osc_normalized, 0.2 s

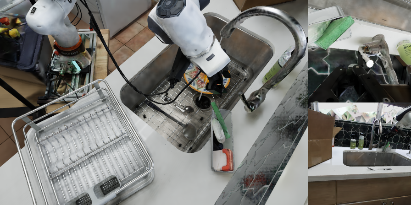R 626 -421 427, 58 -10 -81, 39 90 17, 53. Camera 367 -756 976, 3 46 -89, 100 -8 0

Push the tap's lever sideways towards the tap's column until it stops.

[0.025, -0.009, 0.005, -0.004, -0.013, -0.001, -0.19]
